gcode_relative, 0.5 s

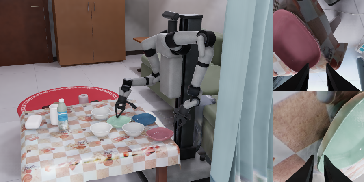R 360 -10 25, 39 29 -88, 32 85 42, 15. L 119 360 82, 35 -14 -93, -80 48 -37, 26. Camera 881 1759 873, -33 -88 -34, -94 35 0

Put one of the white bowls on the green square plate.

T1 G91 G1 X0.5 Y-7.1 Z31.6 A0.4 B0.5 C-1.1 S17.5
T2 G91 G1 X0.0 Y0.0 Z0.0 A0.0 B0.0 C0.0 S27.4
